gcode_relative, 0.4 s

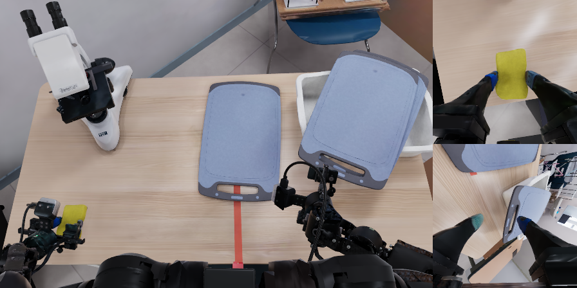R 250 -189 155, 63 -14 -76, 74 -18 65, 71. L 187 435 87, 58 -10 -81, -17 -99 1, 51. Camera -3 1 994, 40 5 -91, -1 -100 -6

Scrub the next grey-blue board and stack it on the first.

T1 G91 G1 X1.3 Y-24.7 Z-4.1 A-0.4 B-2.3 C-2.2 S64.6
T2 G91 G1 X0.0 Y0.0 Z0.0 A0.0 B0.0 C0.0 S10.0
